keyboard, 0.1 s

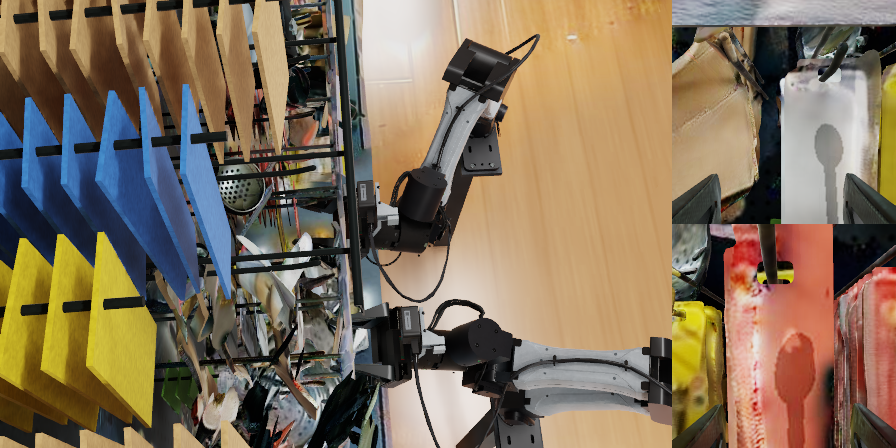R -48 1104 471, -92 -38 -4, -5 1 100, 61. L 6 1104 290, -92 -38 -5, -5 -1 100, 61. Camera 1895, 0 92 39, 100 0 0

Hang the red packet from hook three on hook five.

-
